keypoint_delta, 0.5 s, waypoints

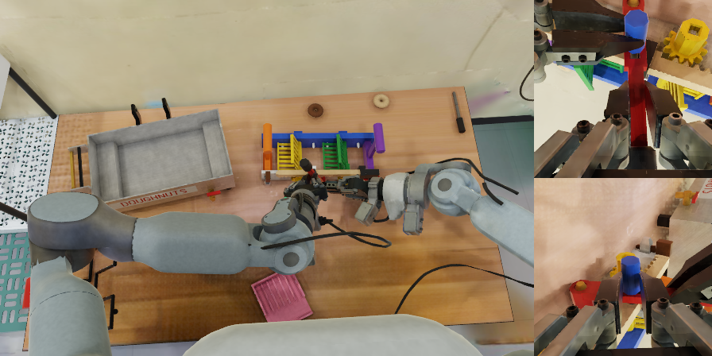R 127 904 350, -84 48 24, -50 -87 -1, 15. L 107 873 369, 25 65 72, -93 37 -1, 12. Camera 965, 0 92 38, 100 0 0

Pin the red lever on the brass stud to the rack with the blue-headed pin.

R500500500511519500489481500 L501500499479508500519492501
